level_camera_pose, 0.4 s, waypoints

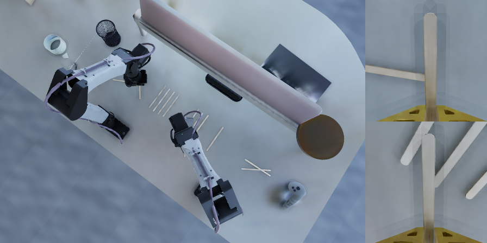R 9 927 20, 0 100 -2, 100 0 -5, 5. L -215 925 296, -1 100 -3, 100 1 5, 5. Camera 964, -1 99 12, 100 1 0
R502732255500600498600500495005 L446731324499600497600501505005

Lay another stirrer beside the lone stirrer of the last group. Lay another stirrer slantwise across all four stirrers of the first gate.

R513727256499600501598501481000 L454727322500600501595500468000
